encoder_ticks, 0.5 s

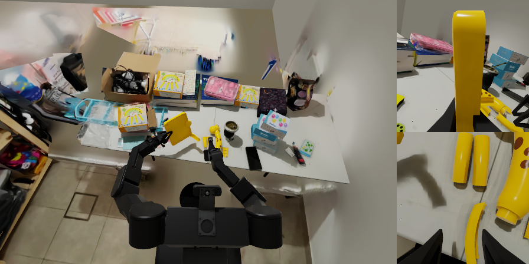R joints -26 10 45 -88 -22 -32 68, 488 -52 60, 52 13 -84, 21 -98 -2, 42. L joints 35 -29 -29 49 56 -55 0, 574 195 168, 61 -79 8, -76 -55 35, 11. Camera -109 44 1239, 54 -2 -84, 1 -100 3
1747,2165,2558,1052,1802,1688,2820,42,2445,1718,1720,2610,2687,1428,2046,11

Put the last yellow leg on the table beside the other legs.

1530,2168,2582,1212,1581,2067,2823,52,2445,1718,1720,2610,2687,1428,2046,0
